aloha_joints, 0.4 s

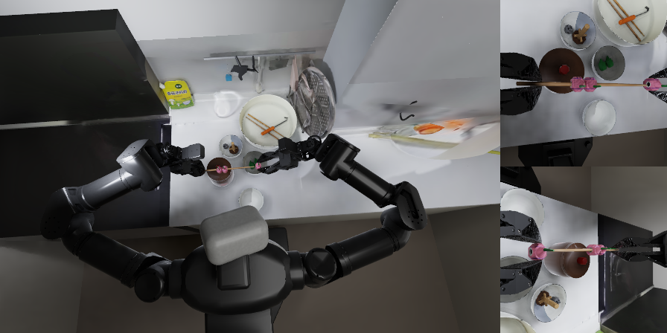R joints 101 -106 -106 -124 -58 31 50, 381 -102 225, 0 77 -64, 100 -1 0, 25. L joints 79 118 97 -129 52 66 -54, 379 130 224, 0 -41 -91, -100 0 0, 6. Camera 77 -49 1219, 29 -1 -96, -7 -100 -1
[1.371, 2.064, 1.688, -2.259, 0.908, 1.148, -0.947, 0.07, 1.764, -1.857, -1.845, -2.167, -1.011, 0.542, 0.871, 0.28]

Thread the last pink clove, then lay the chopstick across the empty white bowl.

[1.371, 2.064, 1.688, -2.259, 0.908, 1.148, -0.947, 0.00, 1.758, -1.887, -1.846, -2.175, -1.025, 0.569, 0.844, 0.00]
